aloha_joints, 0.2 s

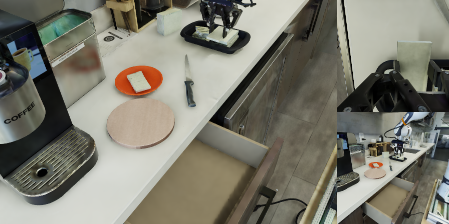R joints 7 15 -30 -117 12 133 57, 553 -220 291, 2 1 -100, 100 4 2, 45. Camera 108 590 790, 47 -56 -68, -79 -61 -5
[0.120, 0.266, -0.524, -2.044, 0.203, 2.314, 0.991, 0.51]

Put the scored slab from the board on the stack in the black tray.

[0.003, 0.413, -0.526, -1.857, 0.260, 2.227, 0.860, 0.06]
